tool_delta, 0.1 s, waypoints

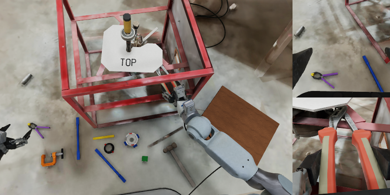R 153 921 402, -34 40 85, 91 -8 40, 69. L -526 930 176, 16 58 80, 98 0 -20, 101. Camera 1297, 4 94 33, 100 -5 0

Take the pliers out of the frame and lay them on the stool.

R490499434500505500458
